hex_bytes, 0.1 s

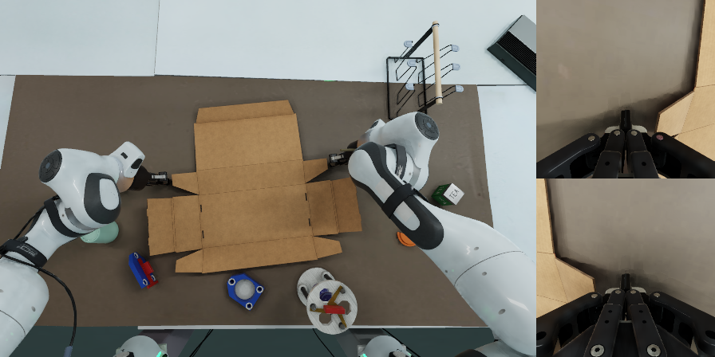R 234 865 178, -35 94 -4, 93 35 11, 0. L -306 863 115, 34 94 3, 93 -35 9, 1. Camera 882, 2 99 15, 100 -2 0

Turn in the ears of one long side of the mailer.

7EF76F7D9800800800FFF7E98927D6800800800FFD
